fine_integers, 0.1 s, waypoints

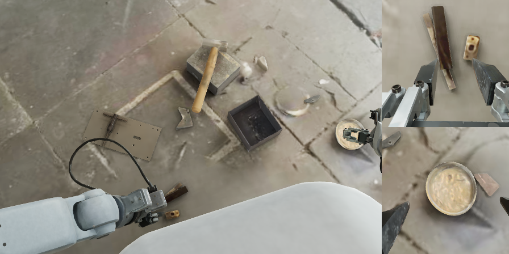R 243 -536 96, 37 -18 -91, -43 -90 0, 101. L 229 70 70, 3 -40 -92, -100 -6 -1, 39. Camera 94 21 1195, 28 -9 -96, -31 -95 0
24336,-53650,9646,29120,-6529,6175,10108,22860,6990,7004,20578,-19420,4387,3916

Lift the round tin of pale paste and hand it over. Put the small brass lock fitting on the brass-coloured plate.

24342,-53664,9646,29123,-6459,6138,10137,21957,6729,7123,20333,-19594,4286,4036
